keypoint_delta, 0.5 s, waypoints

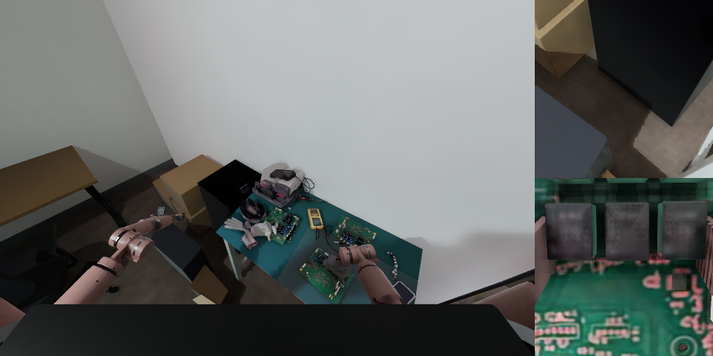R 317 922 324, 18 97 18, 71 0 -70, 53. L -442 726 517, 0 68 73, 100 -1 2, 81. Base. Camera 962, 0 68 73, 100 0 0

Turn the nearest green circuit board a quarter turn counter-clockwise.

R499499502504501485482502523 L500500500
